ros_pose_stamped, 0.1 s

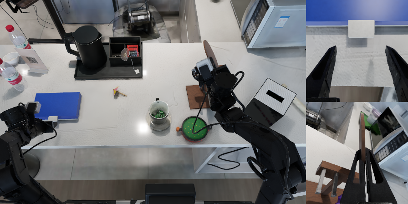R 504 -170 311, 100 2 -9, 7 -83 56, 4. L 357 479 78, 58 3 -81, 5 -100 0, 62. Camera 2 28 918, 48 1 -88, 1 -100 0
right_pose: {position: {x: 0.5042, y: -0.1699, z: 0.3108}, orientation: {x: 0.705, y: 0.223, z: 0.645, w: 0.193}}
right_gripper: {position: 0.0039}
left_pose: {position: {x: 0.3566, y: 0.4785, z: 0.0776}, orientation: {x: -0.951, y: -0.025, z: -0.307, w: 0.007}}
left_gripper: {position: 0.0623}

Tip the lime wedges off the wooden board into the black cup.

right_pose: {position: {x: 0.5124, y: -0.2041, z: 0.3164}, orientation: {x: 0.720, y: 0.203, z: 0.638, w: 0.182}}
right_gripper: {position: 0.0000}
left_gripper: {position: 0.0618}
